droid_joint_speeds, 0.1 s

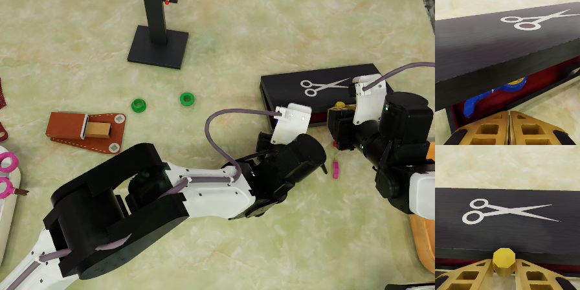R joints 4 83 26 23 -7 -4, 368 -265 73, 81 16 -56, 19 -98 -1, 16. L joints -64 136 84 20 -34 -28, 350 -177 27, 81 -37 -45, -35 -93 13, 2. Camera 2 3 707, 42 -4 -91, -2 -100 4

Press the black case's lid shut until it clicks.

[-0.01, 0.12, -0.08, 0.20, -0.01, 0.01, 0.85, 0.00, -0.01, -0.02, 0.01, 0.00, 0.00, 0.99]
